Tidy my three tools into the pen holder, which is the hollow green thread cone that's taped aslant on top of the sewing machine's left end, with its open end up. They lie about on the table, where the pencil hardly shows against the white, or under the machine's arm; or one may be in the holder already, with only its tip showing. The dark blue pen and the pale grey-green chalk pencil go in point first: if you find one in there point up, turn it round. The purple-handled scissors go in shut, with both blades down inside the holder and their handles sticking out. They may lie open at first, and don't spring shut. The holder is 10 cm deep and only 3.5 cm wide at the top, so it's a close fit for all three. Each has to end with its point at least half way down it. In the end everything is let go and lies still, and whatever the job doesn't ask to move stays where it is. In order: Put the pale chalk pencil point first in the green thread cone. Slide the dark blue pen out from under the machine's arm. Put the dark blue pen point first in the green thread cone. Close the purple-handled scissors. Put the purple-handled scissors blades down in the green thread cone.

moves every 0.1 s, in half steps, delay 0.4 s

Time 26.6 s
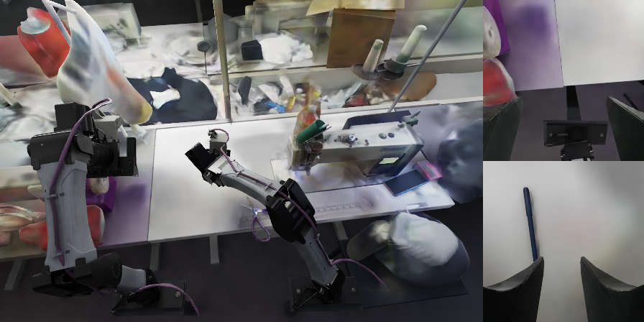C556 R479701382506566575600499493038 L415650345500588548600498504087

R471508507494488501500
R473504507496488502500
R475502507496490502500
R475504507496490500500
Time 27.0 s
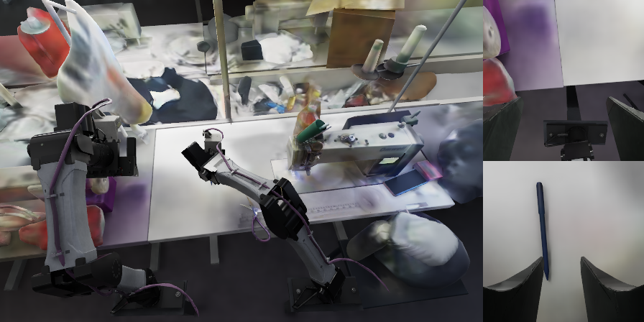C556 R474705384503569573600498498038 L415650345500588548600498504087

R477506507496490500500
R481502504496492502500
R486498502496492502500
R486492502498494502500
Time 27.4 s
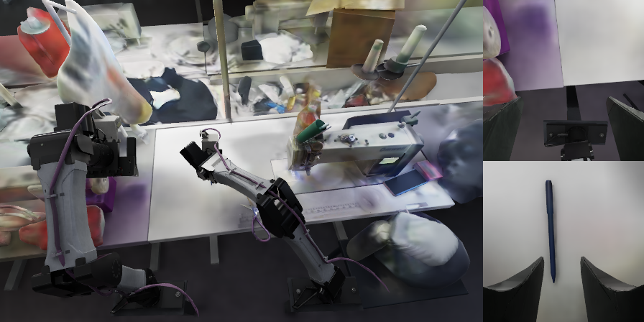C556 R472707384501570571600498501038 L415650345500588548600498504087

R487492505
R489494505
R490496503
R492496503
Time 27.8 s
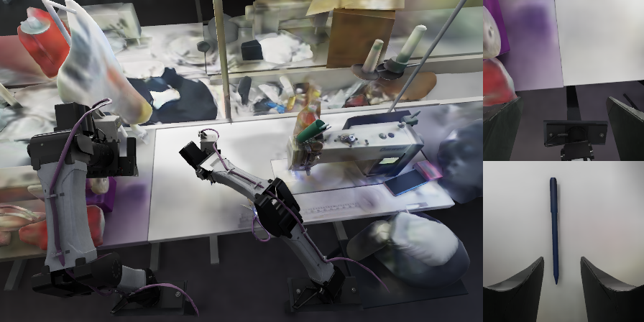C556 R471708384500571570600498502038 L415650345500588548600498504087

R496496502
hold
hold
hold
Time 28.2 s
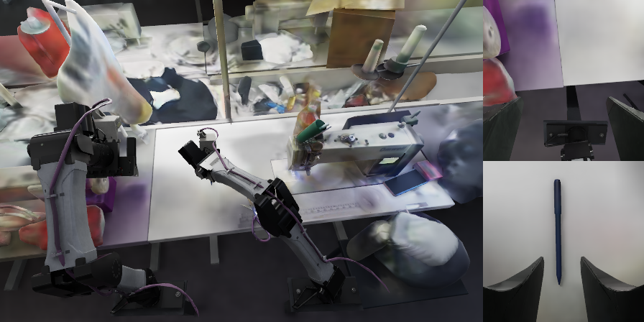C556 R470707385499571570600498504038 L415650345500588548600498504087

R499520510
R496538518
R495550522
R500536516
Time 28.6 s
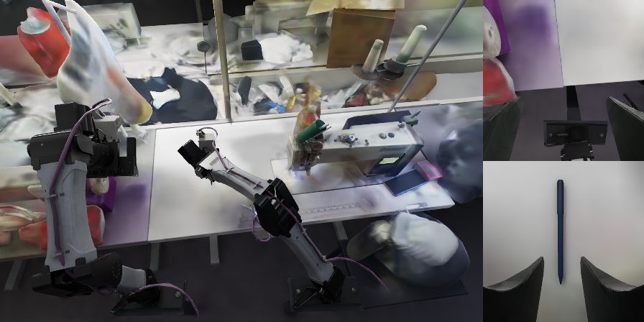C556 R469707385498571570600498505038 L415650345500588548600498504087

R500524516
R500514518
R504518519
R506522517
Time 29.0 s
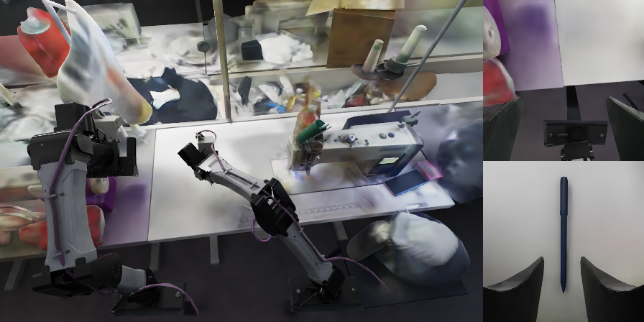C556 R468715386498573569600497506038 L415650345500588548600498504087

R508520517
R510518519
R510516521
R510516521
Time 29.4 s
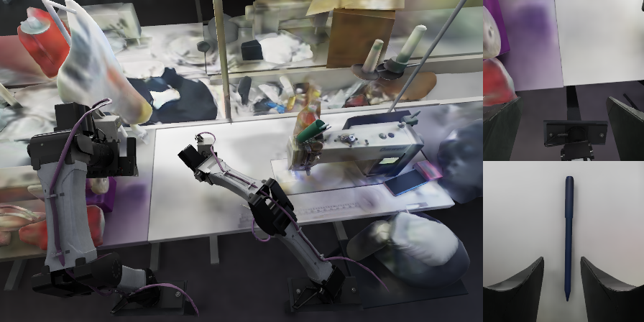C556 R467717387497572569600498506038 L415650345500588548600498504087

R510514517
R508508515
R509506513
R509506513
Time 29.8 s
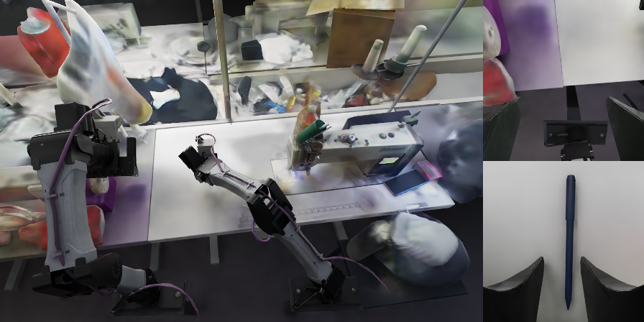C556 R467720388497572569600498506038 L415650345500588548600498504087

R509506513
R511506513
R509506511
R507506507
R504506502
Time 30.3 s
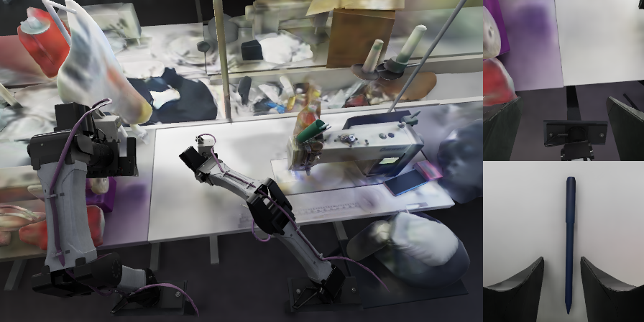C556 R467720388497572570600498506038 L415650345500588548600498504087

R502506498
R502506498
R502506498
R502506498
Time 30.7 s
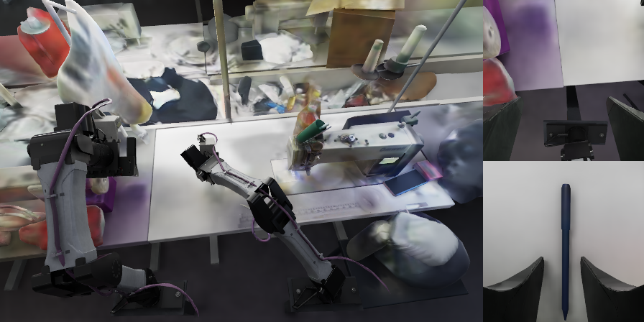C556 R468720390497571570600499505038 L415650345500588548600498504087

R502506498
R502506498
R502506498
R502506498
R502506498
R502504498500500498462
R502504498500500498462
R504504496498500498483
R504504496498500498495
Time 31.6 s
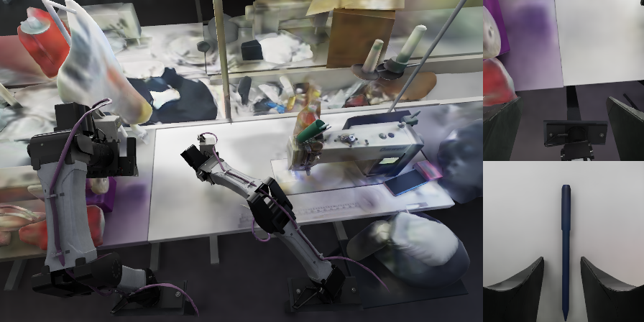C556 R468720390497571570600499505038 L415650345500588548600498504087

R502504496498500498495
R502504496498500498495
R502504496
R502502496
